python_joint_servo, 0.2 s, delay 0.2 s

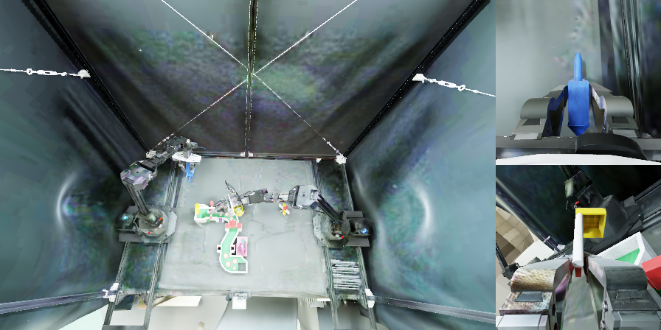R joints -16 40 5 139 55 -111, 51 171 122, -30 95 1, 71 23 -66, 6. L joints 68 14 13 -5 79 -14, 296 329 83, -31 5 -95, 13 99 1, 23. Camera -234 9 1226, 45 -1 -90, 2 -100 2
right.servo_j([-0.288, 0.704, 0.090, 2.420, 0.951, -1.936])
right.gripper.move(0.006)
left.servo_j([1.179, 0.241, 0.231, -0.081, 1.377, -0.252])
left.gripper.move(0.023)

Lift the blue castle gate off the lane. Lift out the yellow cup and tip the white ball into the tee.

right.servo_j([-0.290, 0.673, 0.098, 2.405, 0.937, -1.914])
right.gripper.move(0.000)
left.servo_j([1.179, 0.241, 0.225, -0.082, 1.383, -0.253])
left.gripper.move(0.050)
